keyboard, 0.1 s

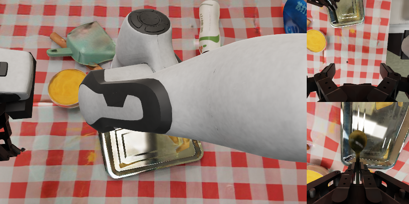R -80 740 313, -22 97 -8, 34 0 -94, 9. L -241 545 204, 3 100 -1, 8 -1 -100, 85. Camera 855, 0 91 42, 100 0 0

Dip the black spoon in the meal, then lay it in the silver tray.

R> d11 f8 s5 i1 l2 x9
